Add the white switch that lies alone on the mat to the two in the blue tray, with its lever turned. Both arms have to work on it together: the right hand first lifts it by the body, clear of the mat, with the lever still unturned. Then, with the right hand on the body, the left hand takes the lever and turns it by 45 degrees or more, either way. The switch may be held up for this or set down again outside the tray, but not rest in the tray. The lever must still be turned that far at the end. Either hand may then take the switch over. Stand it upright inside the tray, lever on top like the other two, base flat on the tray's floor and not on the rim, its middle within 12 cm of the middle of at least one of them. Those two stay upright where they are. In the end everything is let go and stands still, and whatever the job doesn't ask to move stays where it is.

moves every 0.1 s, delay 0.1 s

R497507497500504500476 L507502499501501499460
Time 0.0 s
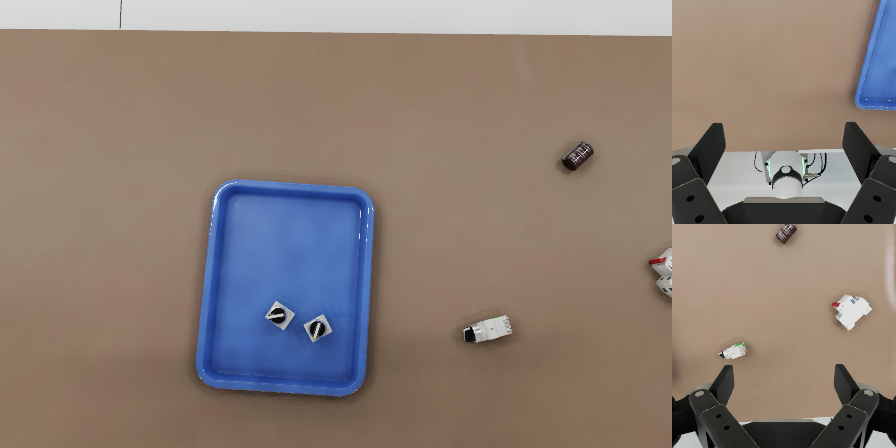C580 R601633275502600499600498492087e603583158 L396629267503600493600497499087e400585156

R494514495500508500476 L515504498502502497460
R488527490500513500477 L528509496503503495460
R483536487501517500492 L540512494505505493460
R483534486502516500500 L539511492505504494465
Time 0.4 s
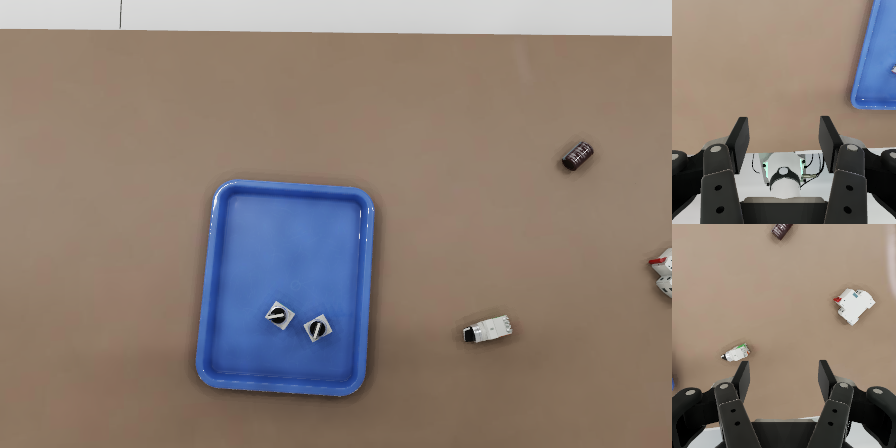C580 R600637274502600497599498484063e603583158 L400630267505600493600495497051e400585155

R482535481502516500500 L541511488506504494476
R482535478503516501500 L543511486506503493490
R480538476503516501500 L547512486506503493500
R484529479503512501500 L537510488505502494500
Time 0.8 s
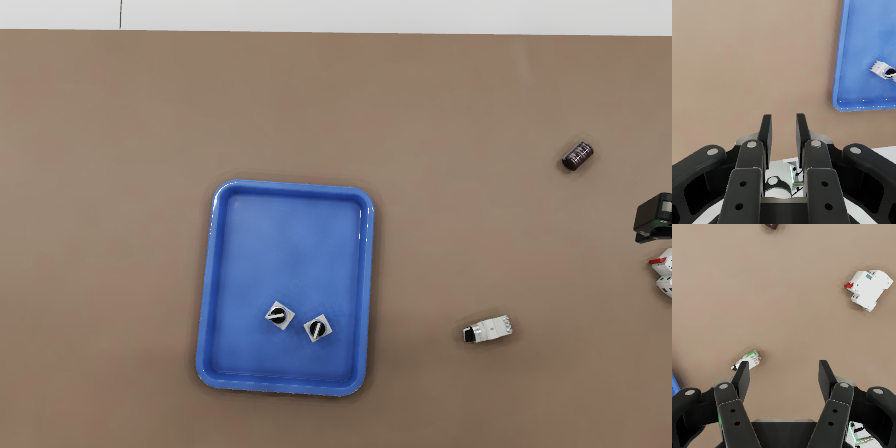C580 R595649272502600497595497469064e603582155 L411634266510599497599490492021e401584151

R483530478503512501500 L538510488505502495500
R482532479503514501500 L540511489505501494500
R480537478503516501500 L545512488505502493500
R483529481502512501500 L536510489504501494500
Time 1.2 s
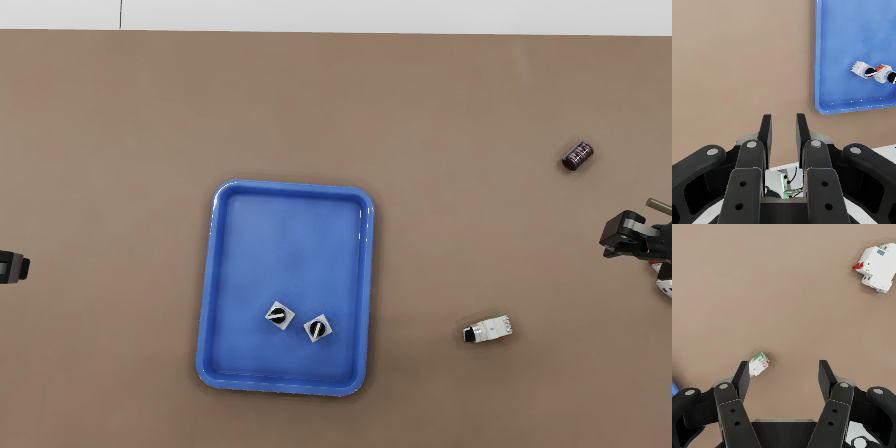C580 R591659268502600497590497457064e603582151 L422637264515599500598485487021e402584146

R483530481502513502500 L536510489504501494500
R482531481503515502500 L538509489505501494500
R481532481503517502500 L541510489505501493500
R478536478503518502500 L545511488506502493500
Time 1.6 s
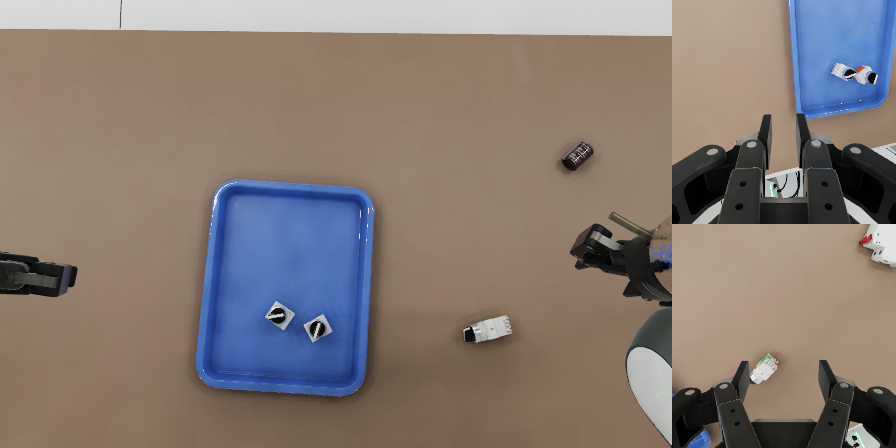C580 R587669264502600497583496445064e602582149 L433640263520598502597481484021e402584143

R477538477503520502500 L546512487506502492500
R480531479503517502500 L539510488506502493500
R481532479503519502500 L539510487506502492500
R481533479503521502500 L541510487506503491500
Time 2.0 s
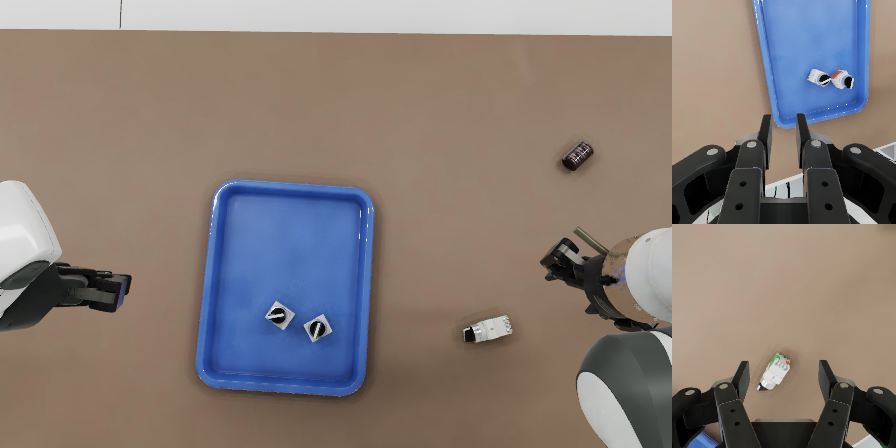C580 R582681260502600497572496431064e601582148 L445644261526596505595476479021e402584140

R484524483503517502500 L532507489505503493500
R484525483503519502500 L532508489506504492500
R483526484503521502500 L533507490507505491500
R482528484503524502500 L535508490508506490500
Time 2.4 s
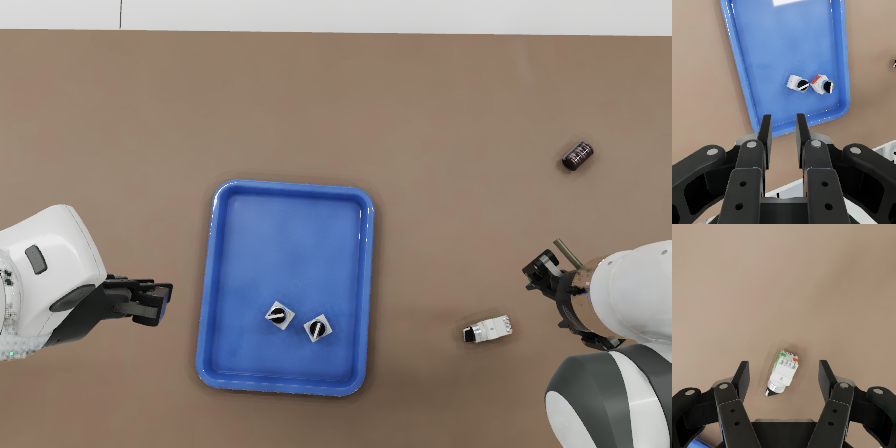C580 R578690256502600497558496419064e601582148 L455647259533594508592470476021e402584138

R483527484503524502500 L533508489508506491500
R486520488503519502500 L524505490507505493500
R488517490502516502500 L520503491506504493500
R490514492502514502500 L517501492506504492500
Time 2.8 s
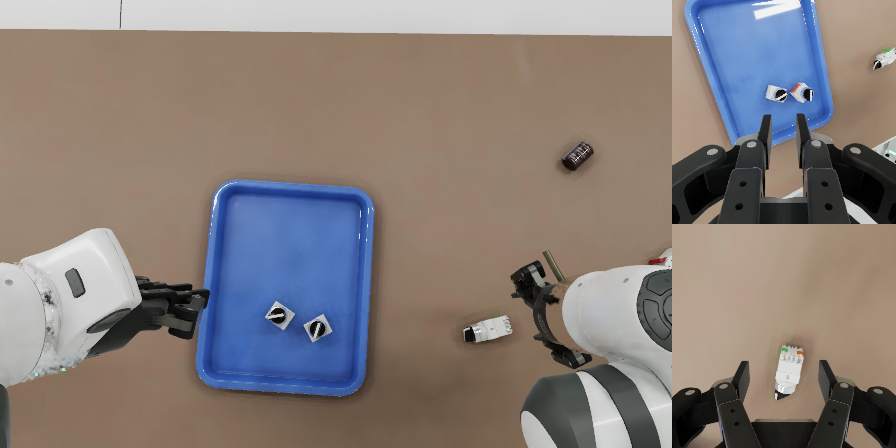C580 R574698252502600498540498408064e600582148 L464650258540591511589465469021e402584136

R490514494502513502500 L516501493506504492500
R491510496502510502500 L511500493505503494500
R492510496502508502500 L510500493505503495500
R492509497501507502500 L510499494505503495500
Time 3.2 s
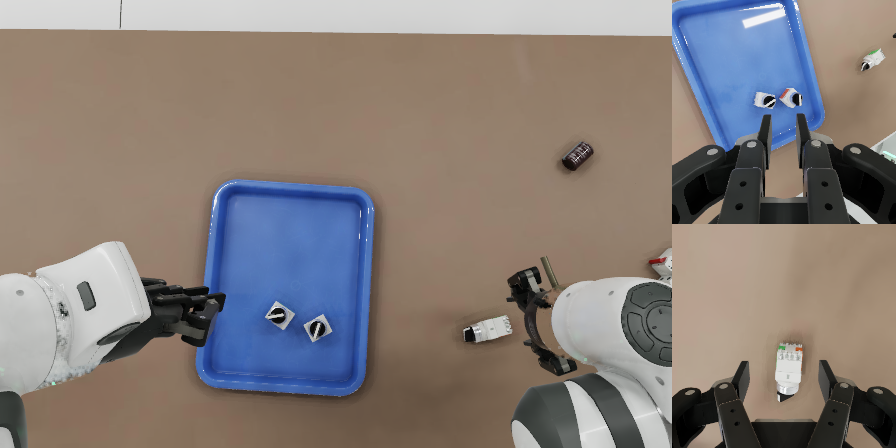C580 R573701250502600499530498405064e599582148 L468651257545588513586462465021e402584135

R492510497501506502500 L511499494505503494500
R492509497501505502500 L509499494505503494500
R491510498501504502500 L509499494505503495500
R491510497501503502500 L509498494505503495500
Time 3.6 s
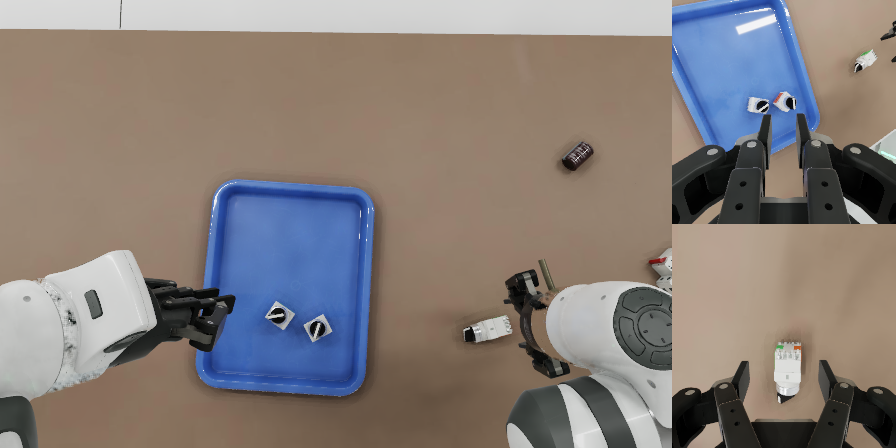C580 R572703249502600499526498403064e599582148 L471652257548586514583460462021e401584134

R492508498501503502500 L507497494504502495500
R493505499502502502500 L504497495503501496500
R494503499502502502500 L502497496503500497500
R494502500502502502500 L501496496502500497500
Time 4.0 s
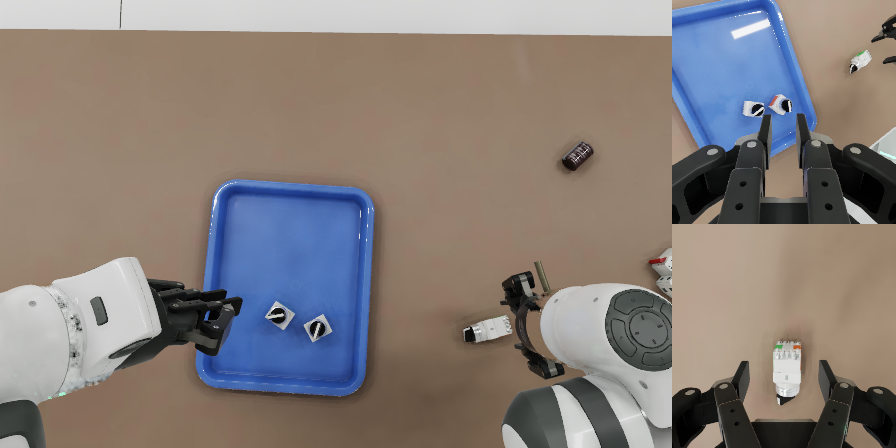C580 R571705249502600499525498403064e599582149 L473653256550585514582459460021e401584134

R494502499501502502500 L501496496502500497500
R494501499501502502500 L501496496502501497500
R496501499 L500496496
R498501499 L500498496
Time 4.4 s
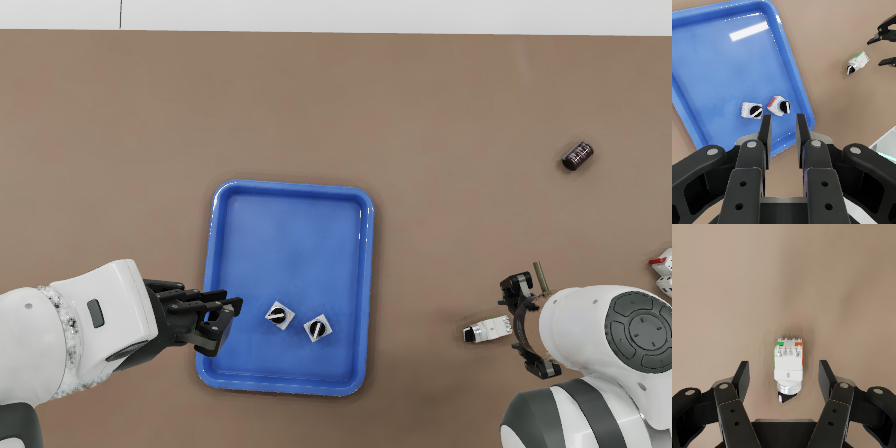C580 R570705249501600499524499403064e599582149 L473652256552584515581458459021e401584133

L500499498
hold
hold
R501498500
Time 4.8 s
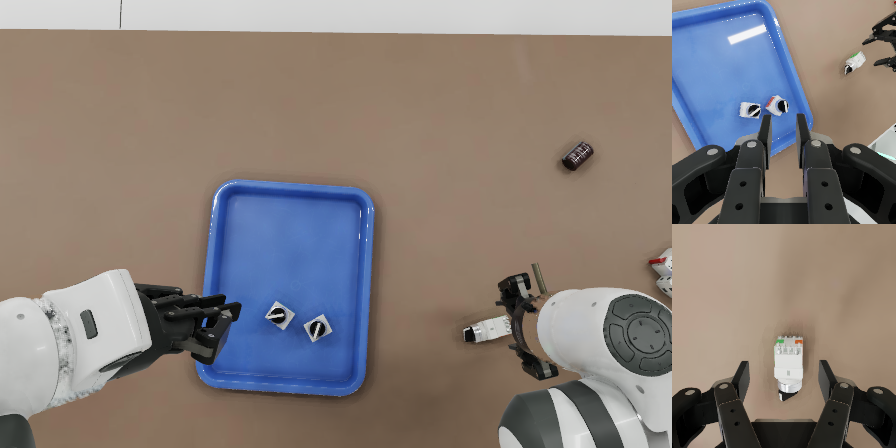C580 R569706249500600500523500403064e599582149 L473652255553584516580457459021e400584132

R501498500
R501498500
R501498500
R501498500
R501498500
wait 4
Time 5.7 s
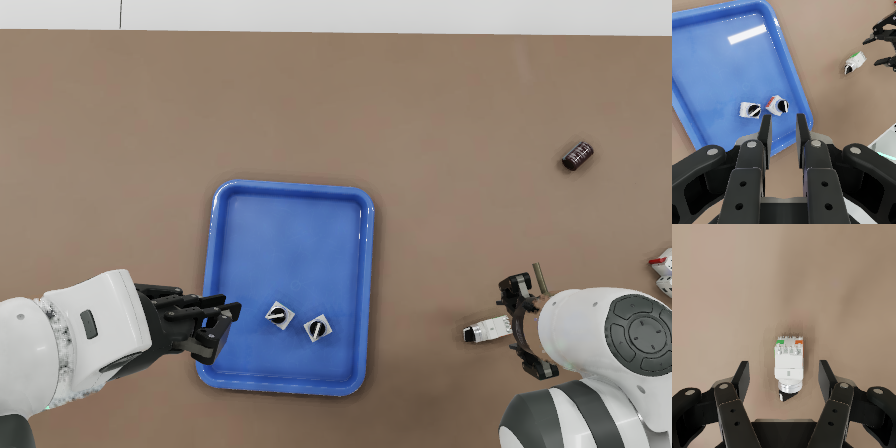C580 R569706249500600500523500403064e599582149 L473652255553584516580457459021e400584132

hold
hold
hold
L501499502
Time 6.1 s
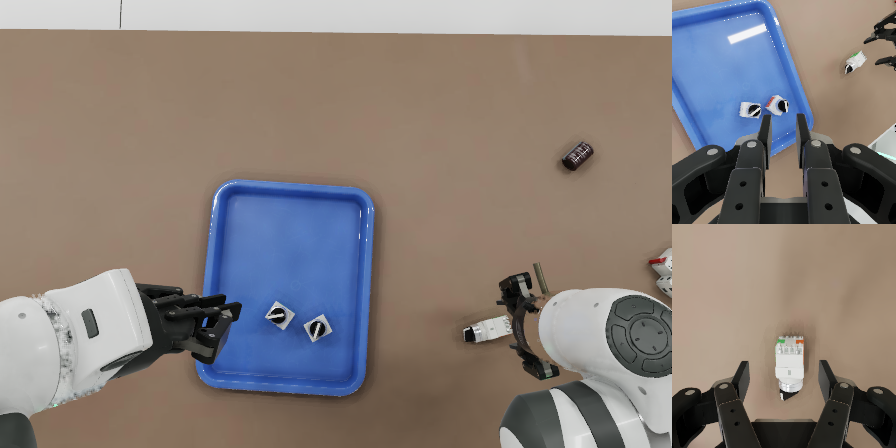C580 R569705249500600500523500403064e599582149 L473652255553584516580457459021e400584132

L501498501
L501498501
L501498501
hold
hold
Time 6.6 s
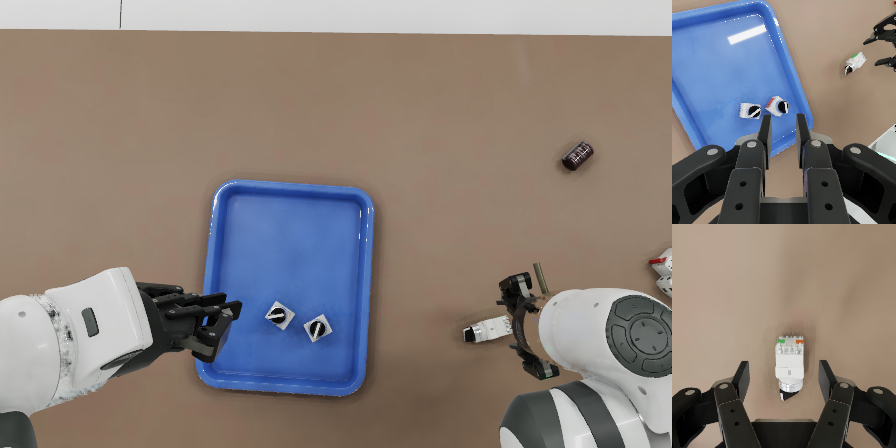C580 R569705249500600500523500403064e599582149 L473652255553584516580457459021e400584132

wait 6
R496504497
R492508494
R491516492
R491521494
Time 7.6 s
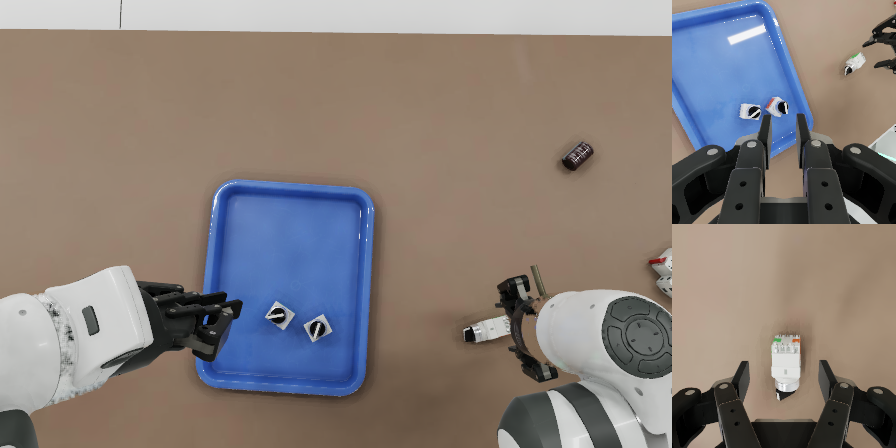C580 R569706247501600499524499403064e599582149 L473652256553584516580457459021e400584132

R492519498
R493520502
R494520505
R494520506
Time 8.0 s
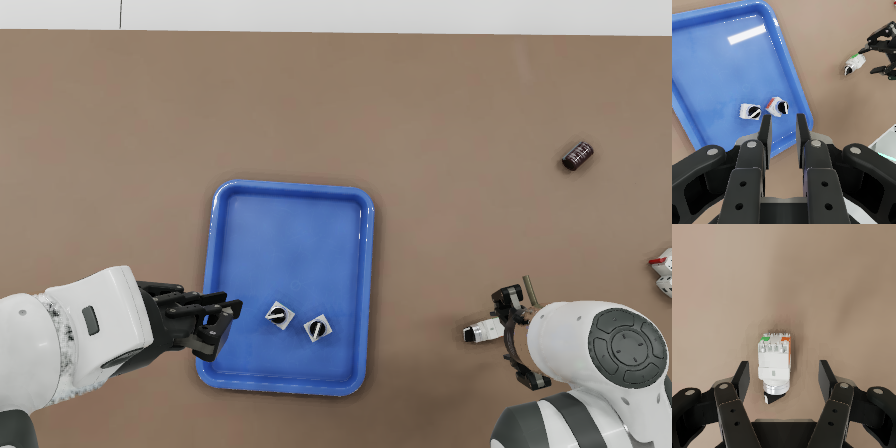C580 R568710245501600499524498403064e598582149 L473652256553584516580457459021e400584132

R494517507
R494516507
R494516507
R494516507
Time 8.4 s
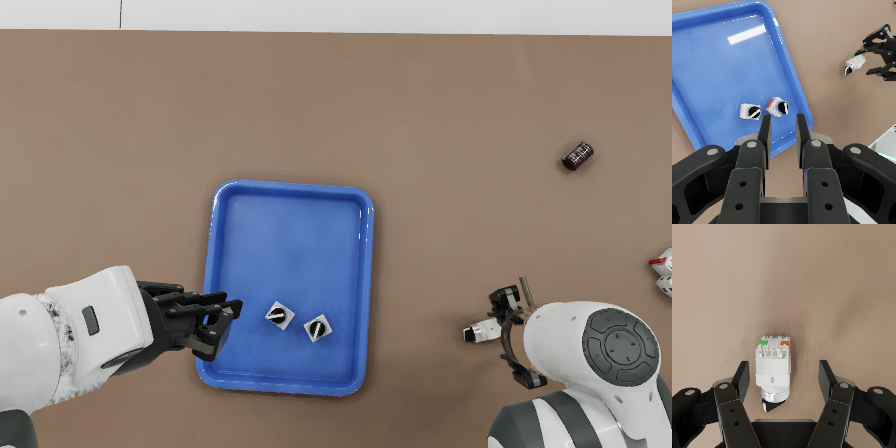C580 R568713245501600499524498403064e598582151 L473652256553584516580457459021e400584132

R494517507
R494517507
R495514507
R495511507
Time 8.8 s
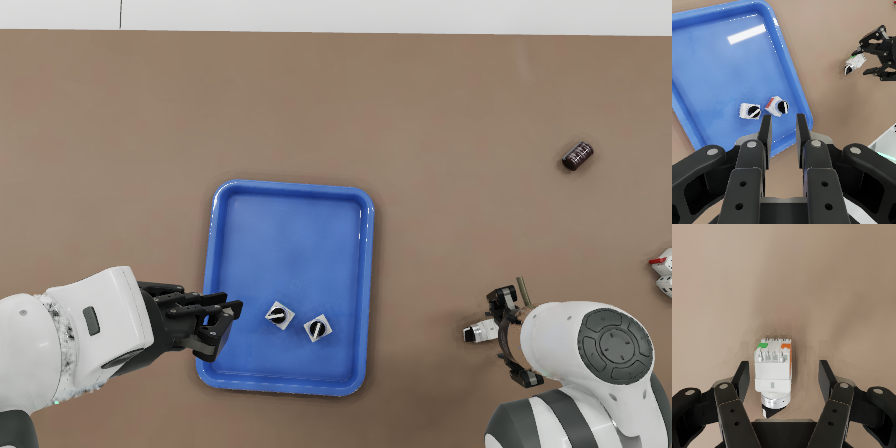C580 R568716245500600498524498403064e598582153 L473652255553584516580457458021e400584132

R495509507
R495508507
R495507507
R496507505
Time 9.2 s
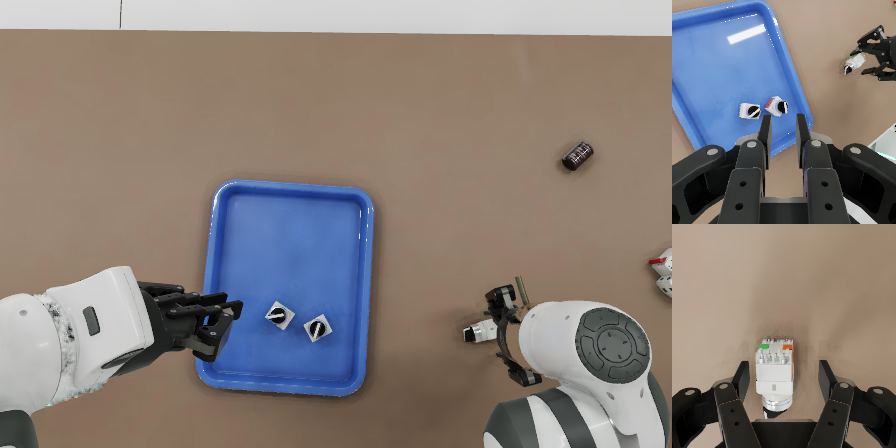C580 R567717245500600499524499403064e597582154 L473652255553584516580457458021e400584132

R497506504
R498503503
R499500502
R500498502
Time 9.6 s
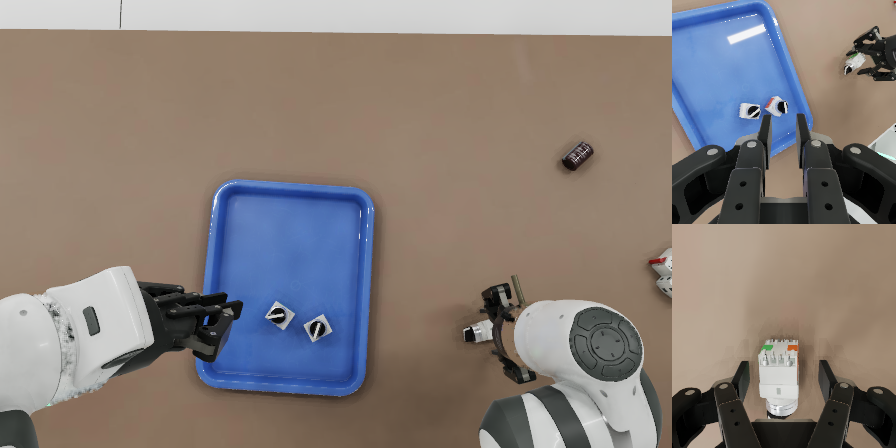C580 R567719246499600499523500403064e597583156 L473652255553584516580457458021e400584132

R501497502
R502497502
R502498501
R502499500
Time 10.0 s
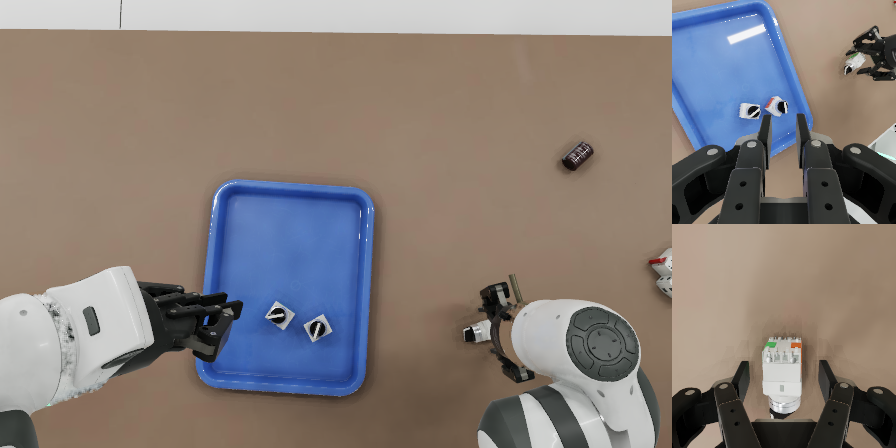C580 R566718246500600500523500403064e597583156 L473652255553584516580457458021e400584132

R502499499
R501500498
R501500498
hold
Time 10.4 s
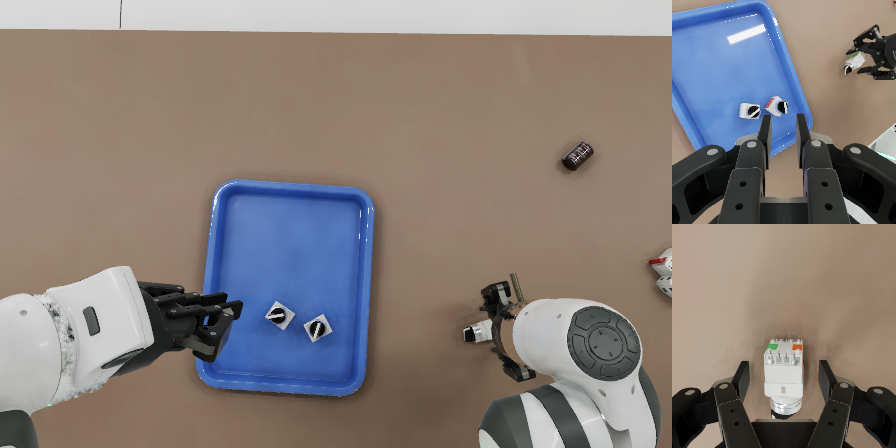C580 R566718247500600500523500403064e597583156 L473652255553584516580457459021e400584132

hold
hold
hold
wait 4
R500499500500500500460
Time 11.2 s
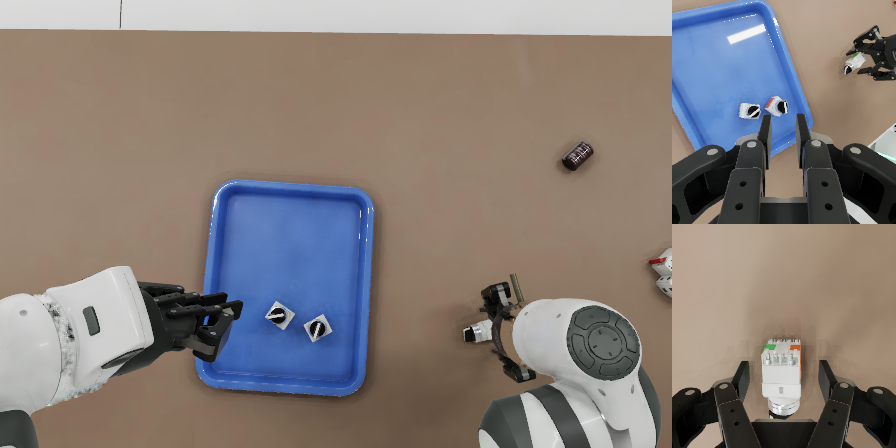C580 R567718246500600500523500403064e597583156 L473652255553584516580457459021e400584132

R500499500500500500460
R500499500500500500460
R500499500500500500460
R500499500500500500466
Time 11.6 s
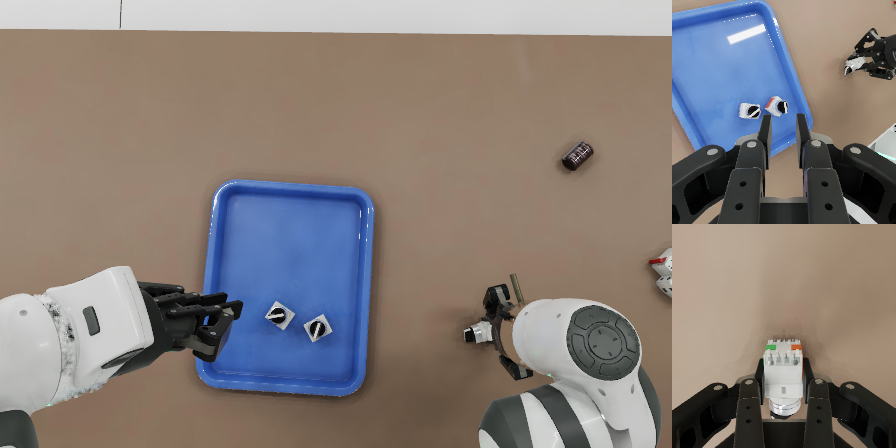C580 R567718246500600500523500403033e597583156 L473652255553584516580457459021e400584132

R500499500500500500466
R500499500500500500466
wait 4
R500493501 L506502499501500499500
R500488501 L513504498502501498500
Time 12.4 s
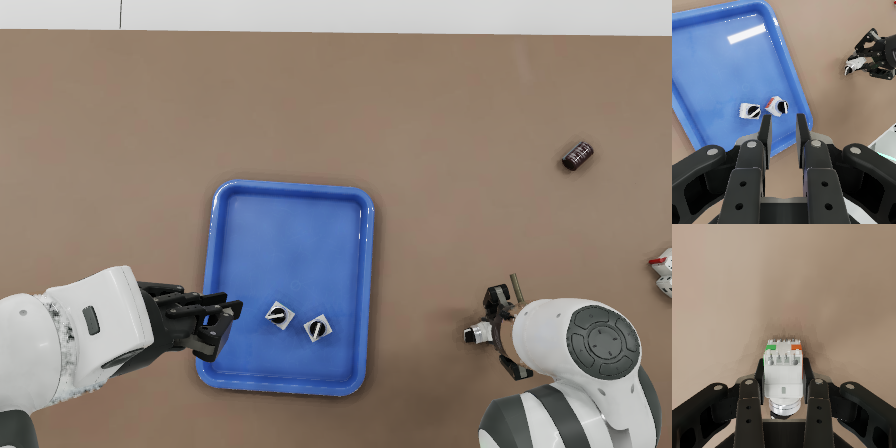C580 R567718246500600499523499403033e597583156 L473652255553584516580457459021e400584132

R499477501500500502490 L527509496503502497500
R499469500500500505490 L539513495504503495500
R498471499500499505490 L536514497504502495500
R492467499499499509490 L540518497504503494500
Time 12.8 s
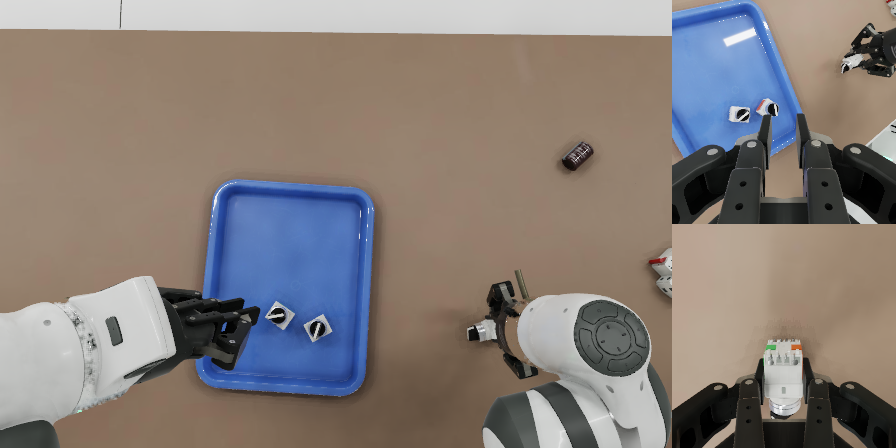C580 R567713247500600499523499403033e598582153 L479652253554583516579456457021e401584132

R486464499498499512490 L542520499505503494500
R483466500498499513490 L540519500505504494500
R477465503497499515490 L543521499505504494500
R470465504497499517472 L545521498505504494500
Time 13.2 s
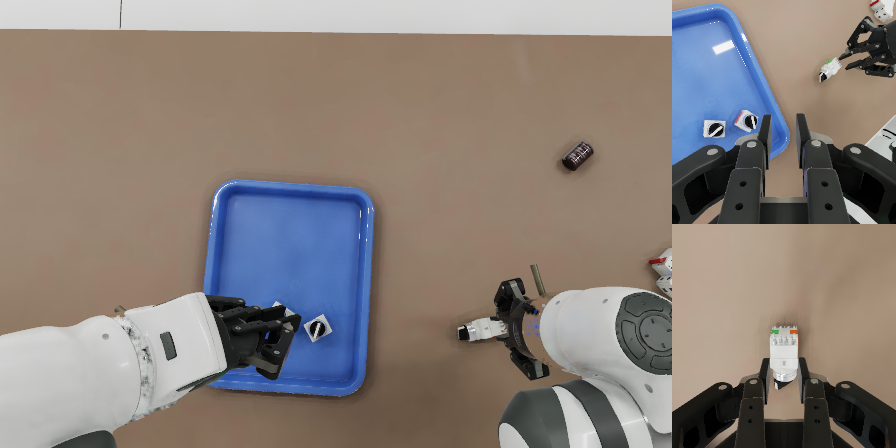C580 R565703247493600497523499403024e599582148 L491655251559579516576454454021e402584135

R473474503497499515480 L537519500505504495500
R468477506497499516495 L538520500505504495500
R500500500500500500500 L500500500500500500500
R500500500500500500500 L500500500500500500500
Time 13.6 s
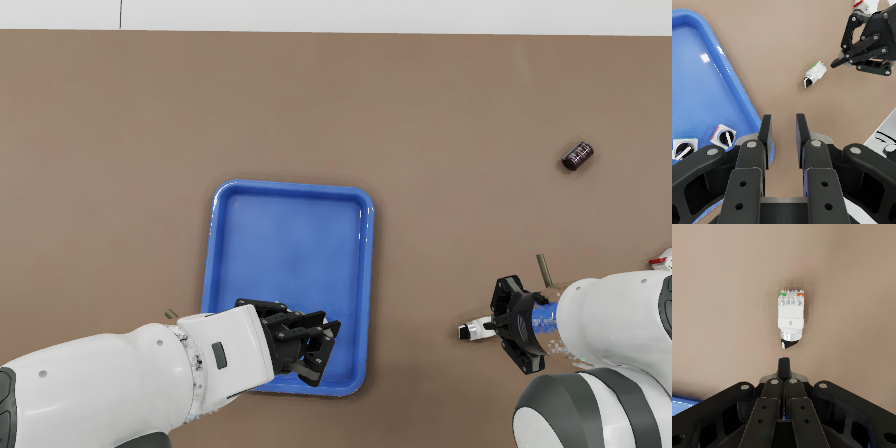C580 R559695249482598495523499403000e600581146 L501659250562576516572452450021e404584139

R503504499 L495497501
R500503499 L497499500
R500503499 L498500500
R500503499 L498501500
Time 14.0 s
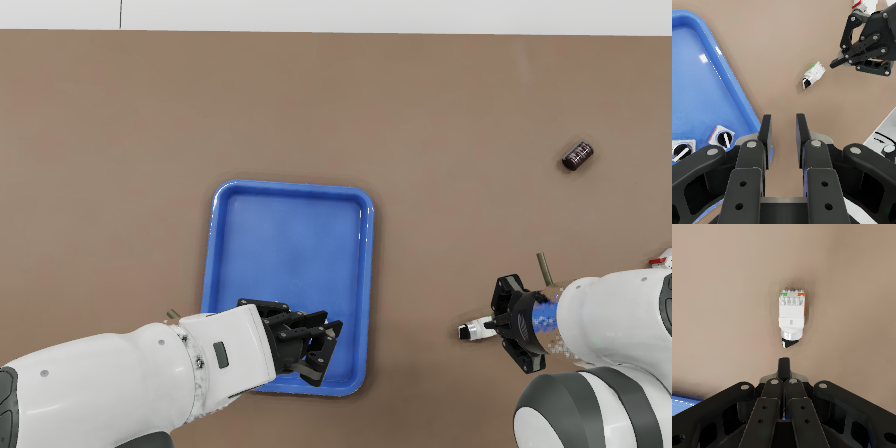C580 R559694249482598495523499403000e600581146 L501658250563576516572451451021e404584139

R502509498501501499540 L498501500
R505515497501501497540 L498501500
R509524496502501494540 L498501500
R512532497504501491540
